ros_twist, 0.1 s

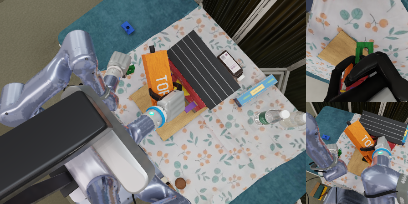R 380 40 329, 20 88 -44, 91 -33 -25, 76, tips -36 50 130, -36 142 138, -33 84 80, -50 84 71, -68 90 65. L 332 220 128, 19 -45 -87, 74 65 -18, 8, tips 45 75 126, 49 109 132, 39 83 80, 54 85 69, 70 91 59. Camera 247 -77 1108, 10 12 -99, 78 -62 0

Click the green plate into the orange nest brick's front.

right_twist: {linear: {x: 0.000, y: 0.000, z: 0.000}, angular: {x: 0.00, y: 0.00, z: 0.00}}
right_gripper: {position: 0.030}
right_thumb: {thumb_x: 0.000, thumb_y: 0.000, thumb_z: 0.000}
right_index: {index_x: 0.000, index_y: 0.000, index_z: 0.000}
right_middle: {middle_x: 0.000, middle_y: 0.000, middle_z: 0.000}
right_ring: {ring_x: 0.000, ring_y: 0.000, ring_z: 0.000}
right_little: {little_x: 0.000, little_y: 0.000, little_z: 0.000}
left_twist: {linear: {x: -0.034, y: -0.106, z: 0.079}, angular: {x: -0.49, y: 0.07, z: 0.49}}
left_gripper: {position: 0.000}
left_thumb: {thumb_x: 0.000, thumb_y: 0.000, thumb_z: 0.000}
left_index: {index_x: 0.000, index_y: 0.000, index_z: 0.000}
left_middle: {middle_x: 0.000, middle_y: 0.000, middle_z: 0.000}
left_ring: {ring_x: 0.000, ring_y: 0.000, ring_z: 0.000}
left_little: {little_x: 0.000, little_y: 0.000, little_z: 0.000}
